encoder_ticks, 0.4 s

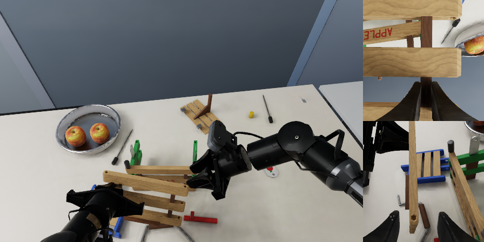R joints 21 82 -61 52 61 -67, 254 -45 250, 5 81 -58, 91 -27 -30, 37. L joints -45 66 -34 56 38 107, 264 140 201, 76 -13 -64, 24 97 10, 11. Camera 0 7 746, 65 -7 -76, -10 -99 0
2289,2976,1358,2639,2740,1287,37,1533,2800,1658,2683,2478,3264,11

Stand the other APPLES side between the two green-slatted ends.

2298,2989,1368,2654,2746,1245,36,1536,2793,1659,2691,2470,3259,0
